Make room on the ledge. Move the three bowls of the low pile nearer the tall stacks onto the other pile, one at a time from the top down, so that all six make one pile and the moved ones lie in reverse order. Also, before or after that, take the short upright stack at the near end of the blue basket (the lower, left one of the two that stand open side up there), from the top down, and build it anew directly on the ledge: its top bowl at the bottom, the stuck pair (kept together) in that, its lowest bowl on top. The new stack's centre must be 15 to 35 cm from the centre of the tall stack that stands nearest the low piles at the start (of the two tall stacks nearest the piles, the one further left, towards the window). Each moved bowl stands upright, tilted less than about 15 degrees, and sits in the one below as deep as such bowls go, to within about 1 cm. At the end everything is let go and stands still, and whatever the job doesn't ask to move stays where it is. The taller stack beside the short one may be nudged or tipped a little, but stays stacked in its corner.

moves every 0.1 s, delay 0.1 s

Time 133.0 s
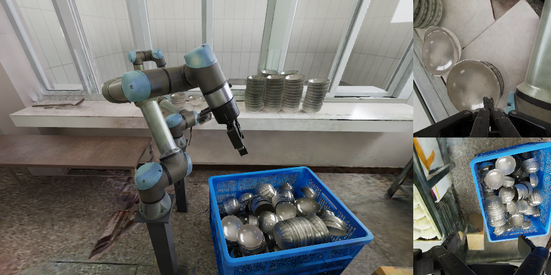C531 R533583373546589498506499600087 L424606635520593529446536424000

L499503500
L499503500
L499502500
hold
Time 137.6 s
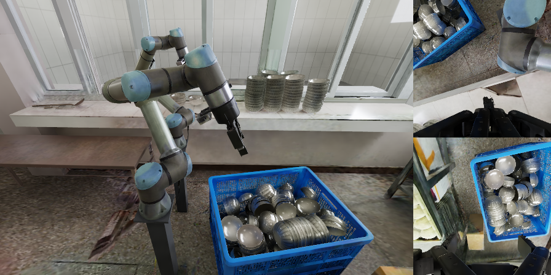C531 R533583373546589498506499600087 L482574564530595508415523548000

L548500471506525499500
L547502475506525498500
L547504476506524498500
L545506479506523498500
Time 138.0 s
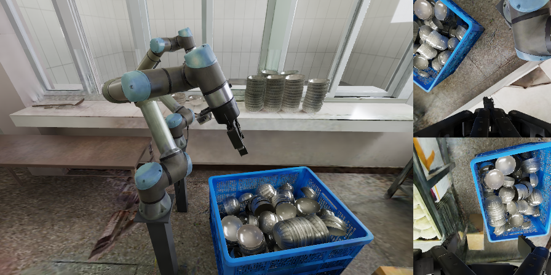C531 R533583373546589498506499600087 L499574554535594505435520573000

L544507481506522498500
L542508483507522498500
L540508486507521497500
L538509488507520498500
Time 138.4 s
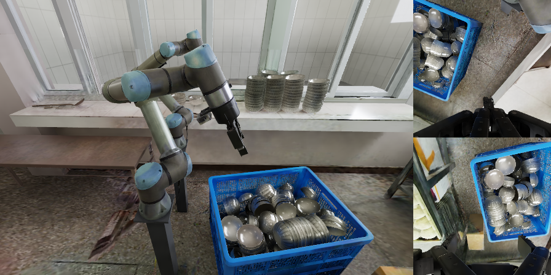C531 R533583373546589498506499600087 L514577548538592503458515589000

L535510490506519497500
L533510491506517498500
L530510493506516497500
L528509494506515498500
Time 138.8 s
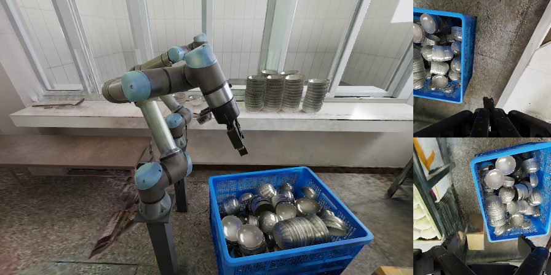C531 R533583373546589498506499600087 L526580545542591501479509597000

L525510496505514498500
L522509496505512498500
L519508498504510498500
L516507498504508498500
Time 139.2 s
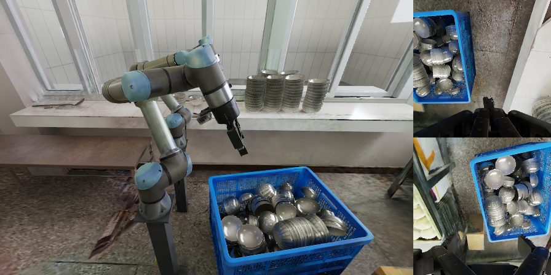C531 R533583373546589498506499600087 L535583543545589499496503600000

L513506499503506499500
L509505499502505499500
L505503499501503500500
L502502500
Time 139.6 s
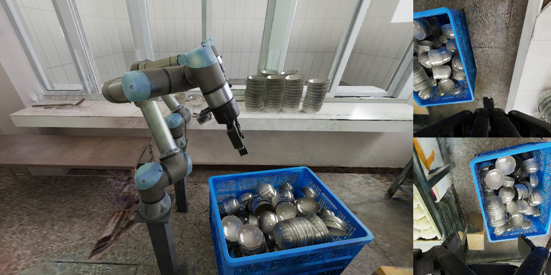C531 R533583373546589498506499600087 L538584543546589499502500600000

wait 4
L501502503500498500500
L500504513498492501500
L500509528496483501500
L497514545493474502500
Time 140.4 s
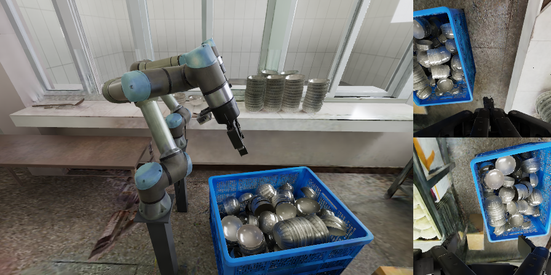C531 R533583373546589498506499600087 L538585547545589501493502600000

L494518558491466503500
L488521570489458503500
L480524578488452503500
L471527585488448502500
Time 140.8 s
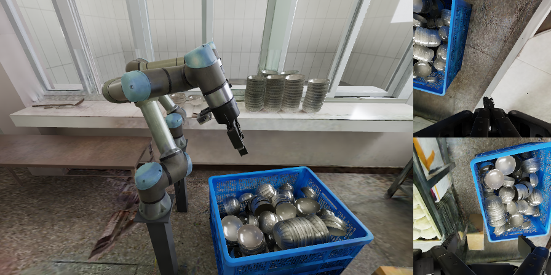C531 R533583373546589498506499600087 L533593574538592512441515579000

L460529588487445501500
L450530588487443500500
L440530584486442498500
L433530578487443498500
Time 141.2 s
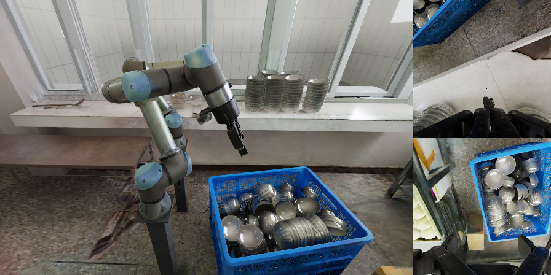C531 R533583373546589498506499600087 L514603605527594520405524518000

L428530570488445497500
L426529560489448497500
L427526549491453497500
L432523538492458497500
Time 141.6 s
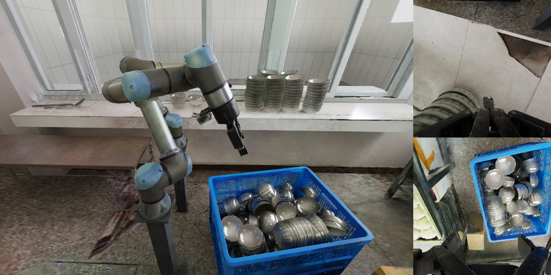C531 R533583373546589498506499600087 L488613626517596521414525455000

L442519528494466497500
L456515519495474497500
L473509511497484499500
L488504504499493500500
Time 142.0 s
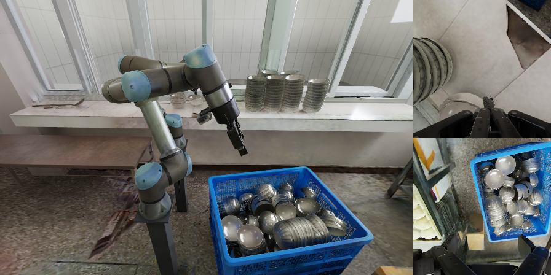C531 R533583373546589498506499600087 L473618633514597521433524430000

L497501501
hold
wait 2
L491506515500493498500
L471516542499481496500
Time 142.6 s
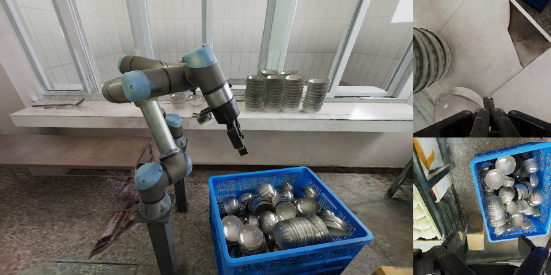C531 R533583373546589498506499600087 L473618634513597521434525429000

L460521553499475495500
L472514535499484497500
L491504511500495499500
hold
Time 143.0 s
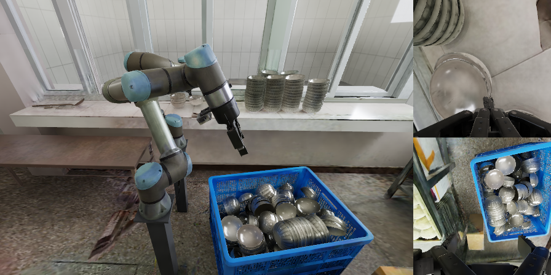C531 R533583373546589498506499600087 L462623647513596523452526417000

hold
hold
hold
L501506501500500500526
L501512503500501500526
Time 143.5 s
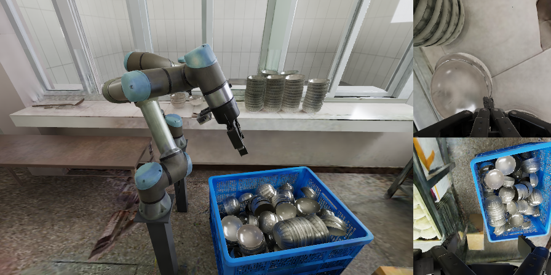C531 R533583373546589498506499600087 L463623647513596523452526417001

L501515504500502500526
L501515504500502500514
L501515504500502500500
L501517504501502500500
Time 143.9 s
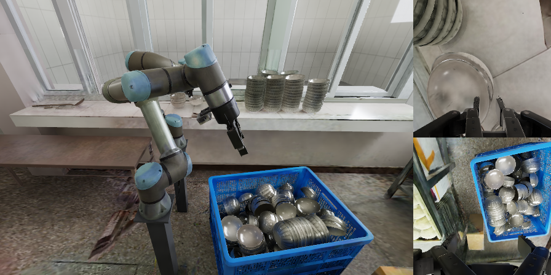C531 R533583373546589498506499600087 L463629649513596523450527418027

L501516504501503500500
L501516503
L500510502500501500474
L499505501500500500474
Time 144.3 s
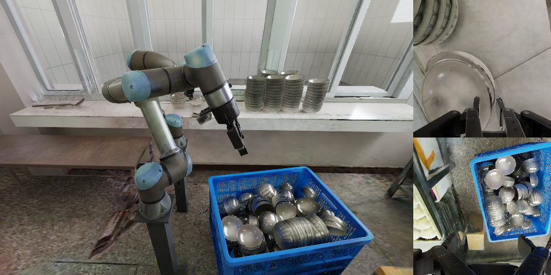C531 R533583373546589498506499600087 L464634650514596524448527419027

L499500500500500500474
L500500500500500500488
hold
hold
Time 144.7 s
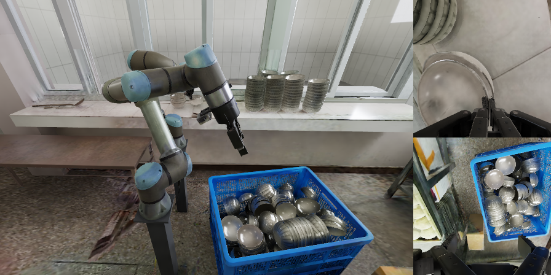C531 R533583373546589498506499600087 L463634650514596524448527419004

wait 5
L500494500
L500488500
L500483500
L500483500
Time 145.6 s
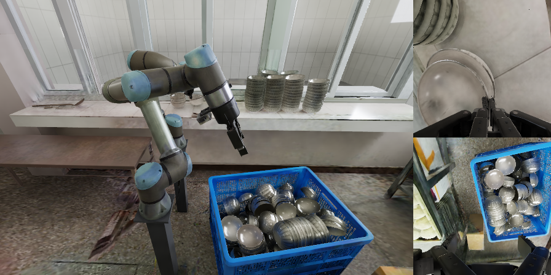C531 R533583373546589498506499600087 L463631650514596523448527419004

L500483500
L500482500
L500482500
L500482500
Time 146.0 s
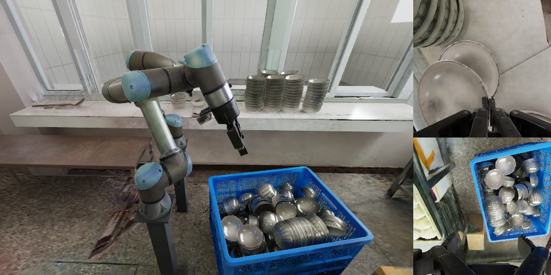C531 R533583373546589498506499600087 L464625650514596523448527419004

L500487500
L500493500
hold
hold
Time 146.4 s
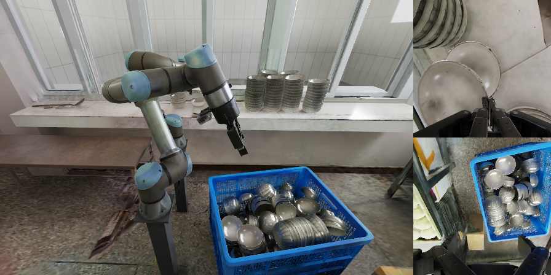C531 R533583373546589498506499600087 L463622650514596524447527419004

hold
L494492500500501500497
L481474498500504500497
L465451495500507499497
L454437489501509499497
L455438485501509499497
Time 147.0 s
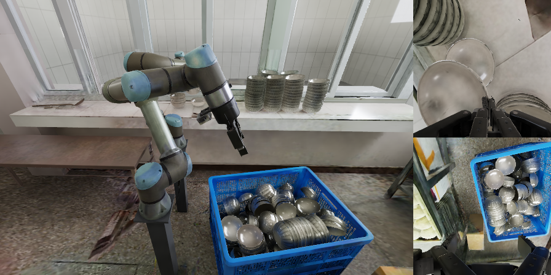C531 R533583373546589498506499600087 L451605648516596523441528424004

L467455486501507500497
L485478493501503500497
L496495498
hold
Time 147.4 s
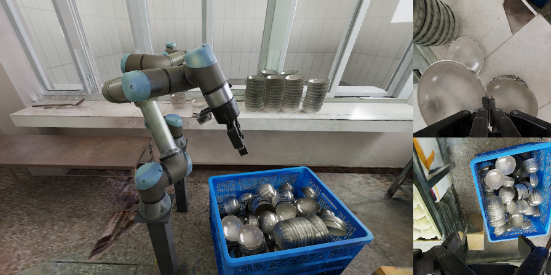C531 R533583373546589498506499600087 L445596645517596523438529427004

hold
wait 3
L494502499500502500497
L479508496500505500497
L461515491500509499497
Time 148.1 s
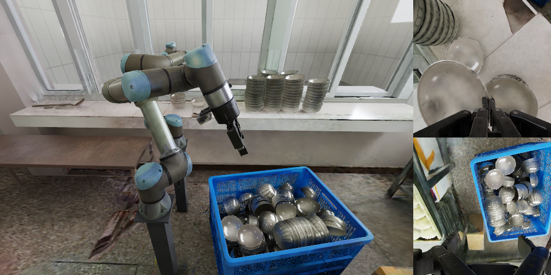C531 R533583373546589498506499600087 L441598644518596523435529429004

L447520486500512499497
L445521483501513499497
L451519483502512499497
L467514487502508499497
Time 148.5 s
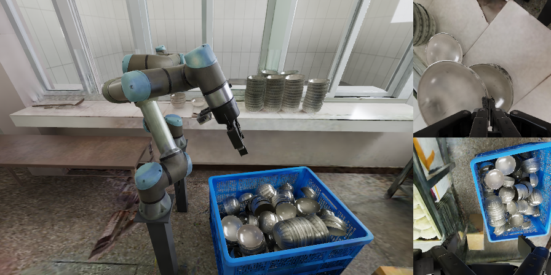C531 R533583373546589498506499600087 L423605639522595521426531440004

L484506494501504499497
L497502499
hold
hold
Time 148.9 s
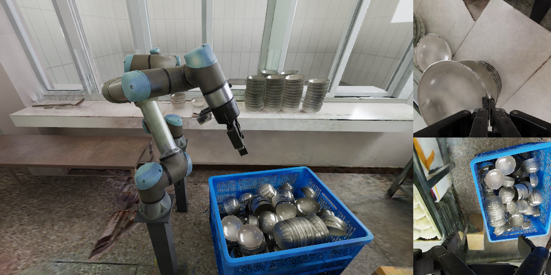C531 R533583373546589498506499600087 L421607638523595521425531442004

hold
L500506500
L500512500
L500517500
L500517500
L500517500
L500517500
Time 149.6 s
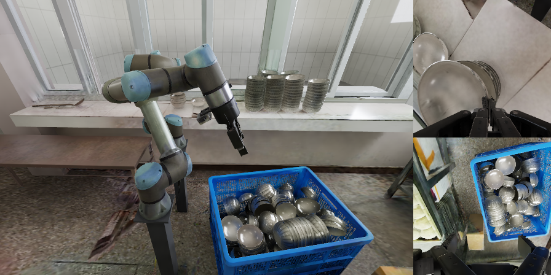C531 R533583373546589498506499600087 L421613638523595521425531442004

L500517500
L500515500
L501513500
L500511500
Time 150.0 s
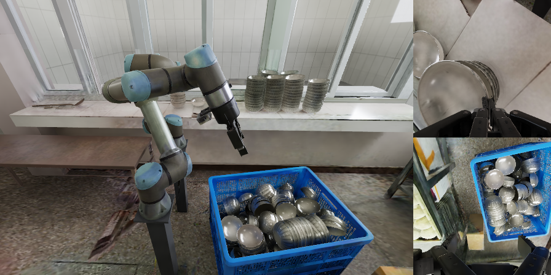C531 R533583373546589498506499600087 L421618638523595521425532442004

L500511500
L500507500499500500523
L500504500499500500523
L500501500499500500523
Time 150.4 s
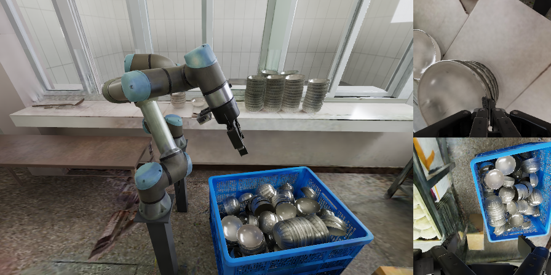C531 R533583373546589498506499600087 L421620638523595521425531442014

L500500500500500500512
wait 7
L499494499
L498488498
L497483498
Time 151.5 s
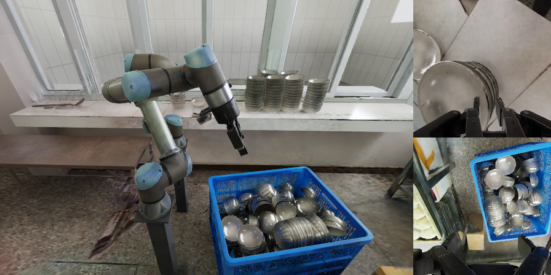C531 R533583373546589498506499600087 L421618637523595520425531442027

L497484498
L497484498
L497488498
L498493499
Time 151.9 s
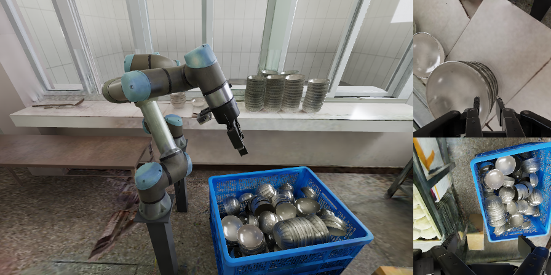C531 R533583373546589498506499600087 L420612637523595521425531442027

L499498499
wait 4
L503500501
L514499505500497500500
L529498509499495500500
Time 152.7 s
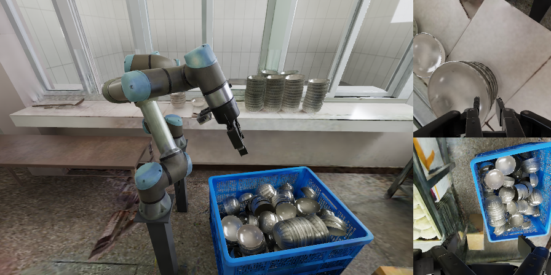C531 R533583373546589498506499600087 L421612637523595521425531441027

L542497511499492500500
L551496511499491500500
L556495509501490500500
L557495507501490499500
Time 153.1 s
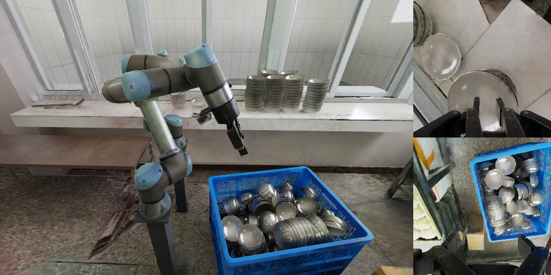C531 R533583373546589498506499600087 L438610641521595522432531433027

L552496504501491499500
L542496503500493498500
L528498501500496499500
L512499500
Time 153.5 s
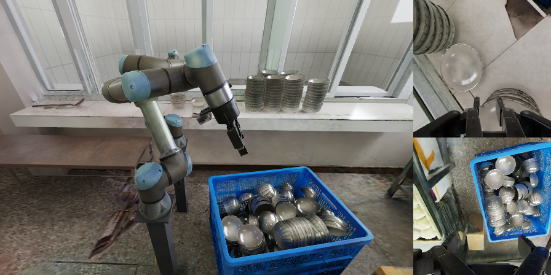C531 R533583373546589498506499600087 L454609642521595525439533428027

L503500500
hold
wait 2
L509515501500498500500
L529544501500495500500
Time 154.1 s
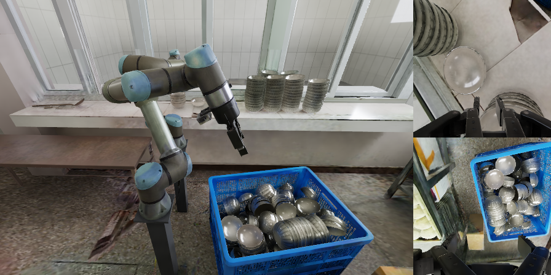C531 R533583373546589498506499600087 L455609642521594525440533427027

L547571498500492500500
L544566494500493499500
L523536495500496499500
L506510498
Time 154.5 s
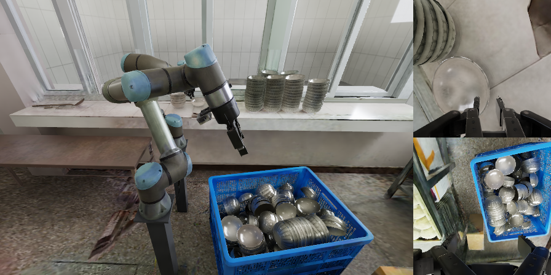C531 R533583373546589498506499600087 L468630641519594527446533423027

hold
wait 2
L502506502
L503511503
L503516504
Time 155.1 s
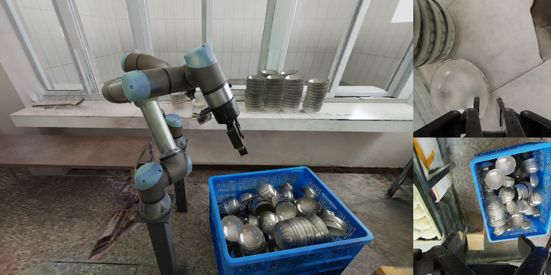C531 R533583373546589498506499600087 L469632642519594527446533423027

L503516504
L503516505
L504516505
L504516504
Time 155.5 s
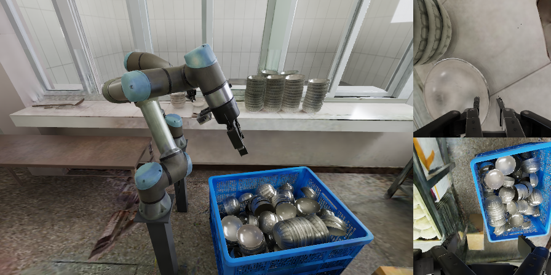C531 R533583373546589498506499600087 L470638644519594527446533423027

L503515504
L502509502500500501474
L501504501500500501474
L500500500500500500474
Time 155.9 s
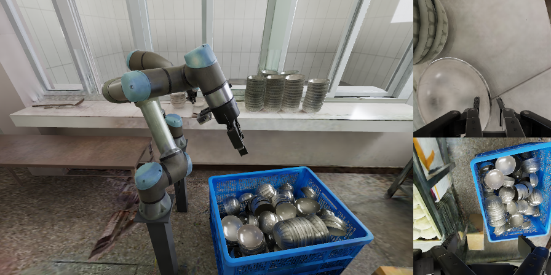C531 R533583373546589498506499600087 L471641644519594527446533423012

L500500500500500500489
hold
hold
hold
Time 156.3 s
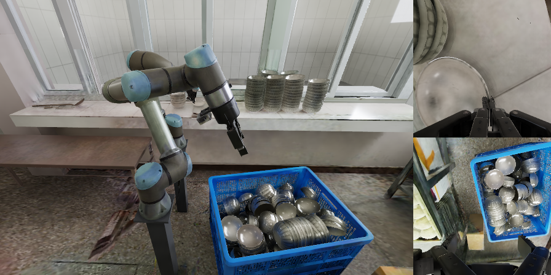C531 R533583373546589498506499600087 L470641645519594527446533423003

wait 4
L499494500
L499488500
L498482500
L498482500
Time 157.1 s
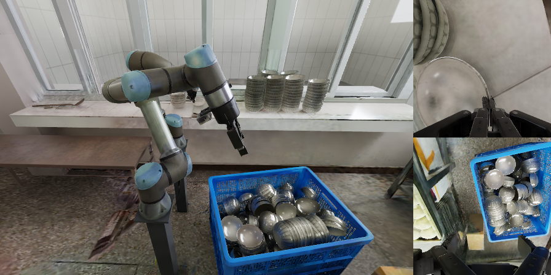C531 R533583373546589498506499600087 L470638644518595527446533423003

L497482500
L498482501
L498481501
L498482501
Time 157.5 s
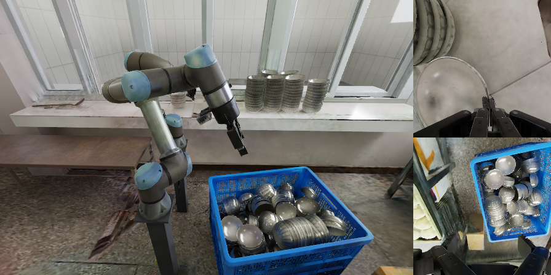C531 R533583373546589498506499600087 L469632644518595527446533423003

L499486500
L499492500
L500497500
hold
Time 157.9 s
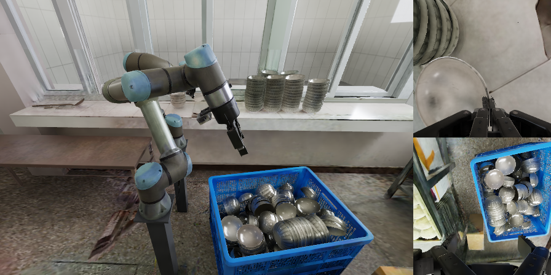C531 R533583373546589498506499600087 L469629644518595527446533423003

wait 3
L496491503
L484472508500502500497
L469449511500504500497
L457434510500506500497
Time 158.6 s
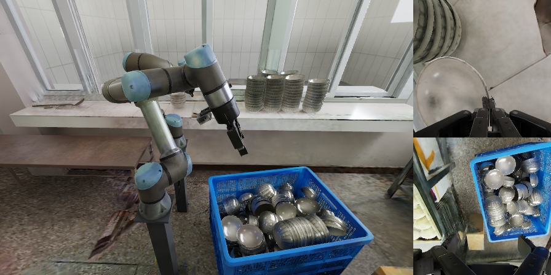C531 R533583373546589498506499600087 L462618647519594526443533424000

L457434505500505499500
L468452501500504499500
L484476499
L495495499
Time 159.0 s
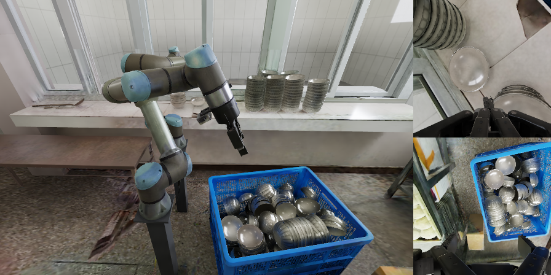C531 R533583373546589498506499600087 L452602648521594526441533427000

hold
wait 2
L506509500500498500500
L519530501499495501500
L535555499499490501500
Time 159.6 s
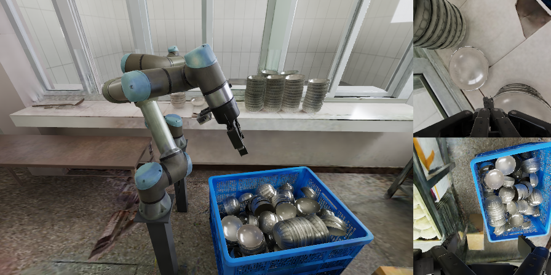C531 R533583373546589498506499600087 L456608648520594526443533425000

L543571495500487501500
L540569490501487500500
L528549490501491500500
L513523494500496500500
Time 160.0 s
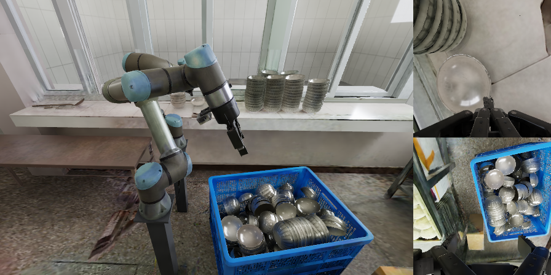C531 R533583373546589498506499600087 L468629645516594529454534418000

L504506499
hold
hold
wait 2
L501506502500500500526
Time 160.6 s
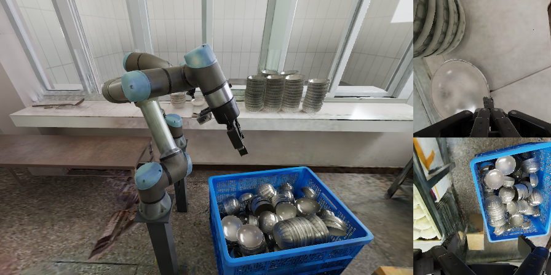C531 R533583373546589498506499600087 L469630645516594529454533418000

L501512504500500500526
L502515505500500500526
L502515504500500500514
L502515504
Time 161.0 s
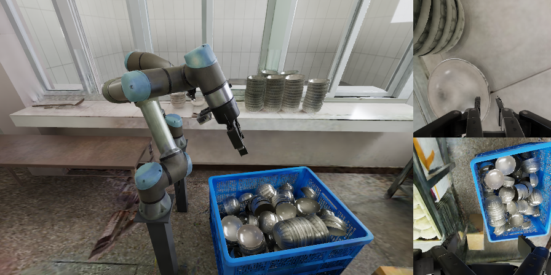C531 R533583373546589498506499600087 L469634646516594529454533418027

L502517504
L502517505
L502516505
L502511503
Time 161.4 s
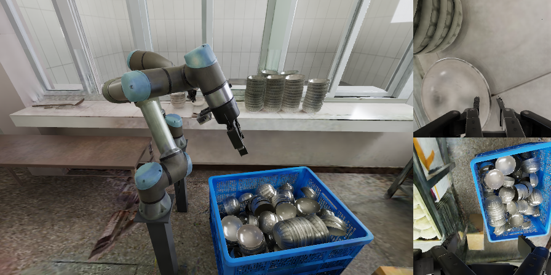C531 R533583373546589498506499600087 L470640648516594529454534418027

L501506501500500500474
L500502500500500500474
L500501500500500500474
L500501500500500500489
